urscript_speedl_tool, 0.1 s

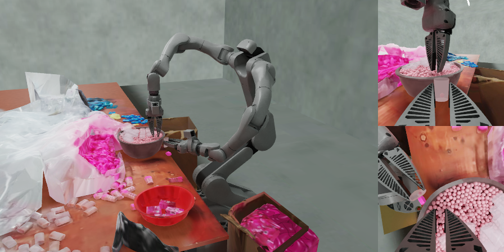R -198 729 1856, 1 100 -4, -99 0 -17, 20. L -125 759 1814, -76 10 64, 64 1 77, 33. Camera 869, 0 34 94, 100 0 0

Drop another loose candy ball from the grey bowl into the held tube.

speedl(in_tool([-0.002, 0.001, 0.024, 0.00, 0.00, 0.00]), a=5) # right
rq_move(211) # right
speedl(in_tool([0.000, 0.000, 0.000, 0.00, 0.00, 0.00]), a=5) # left
rq_move(206) # left
